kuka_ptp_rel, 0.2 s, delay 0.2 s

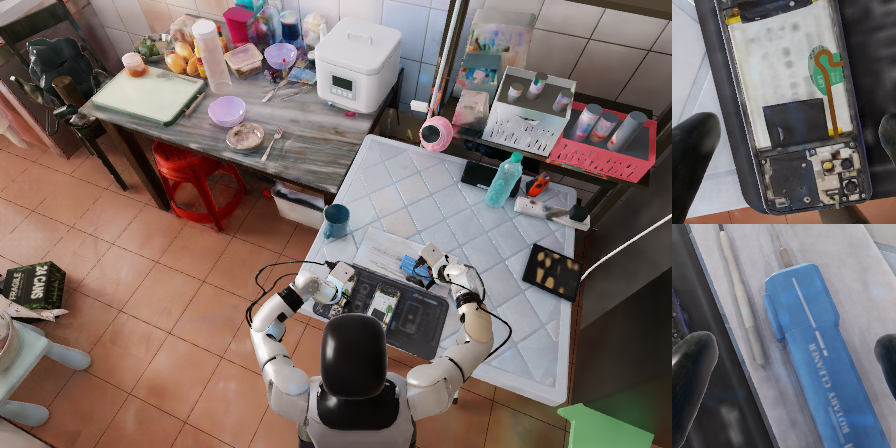R joints -63 -56 52 41 49 19 43, 392 -205 78, 54 46 -71, 67 -74 3, 82. L joints -74 40 -51 10 -103 73 42, 325 44 65, 34 -20 -92, -60 -80 -4, 82. Camera -160 27 1158, 55 1 -83, -1 -100 -2

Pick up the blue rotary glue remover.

R: PTP_REL {A1 0.65, A2 0.32, A3 -0.40, A4 0.33, A5 0.37, A6 -0.29, A7 -0.79}
R: GRIP(82.6)
L: PTP_REL {A1 1.38, A2 -1.00, A3 1.14, A4 -0.16, A5 0.94, A6 -0.81, A7 1.51}
L: GRIP(82.6)
